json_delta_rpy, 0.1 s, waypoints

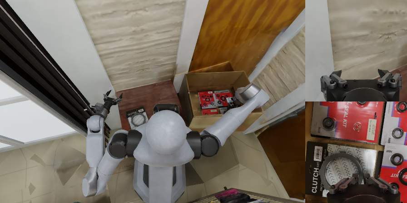R 411 -588 -142, 2 -4 -100, 98 21 2, 12. L 415 324 155, 92 -27 -29, -27 -96 3, 90. Camera -176 34 1165, 45 2 -89, 2 -100 -2

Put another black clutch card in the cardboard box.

{"right": {"position": {"x": -2.8, "y": -1.7, "z": -12.4}, "rotation": {"roll": -0.1, "pitch": 0.2, "yaw": -0.7}, "grip": 0.00}}
